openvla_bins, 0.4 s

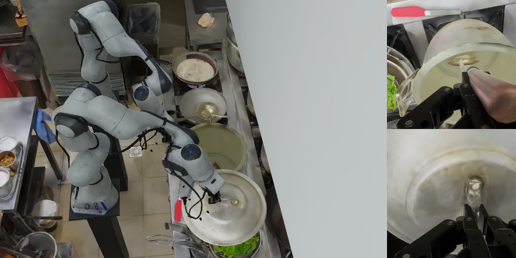R 100 280 1708, 32 60 74, 7 -79 61, 11. L -95 51 1964, 34 59 74, 7 -80 60, 22. Camera 1968, 0 -61 -79

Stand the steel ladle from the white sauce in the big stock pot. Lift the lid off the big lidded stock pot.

128 128 128 128 128 128 0 128 139 141 127 129 126 1
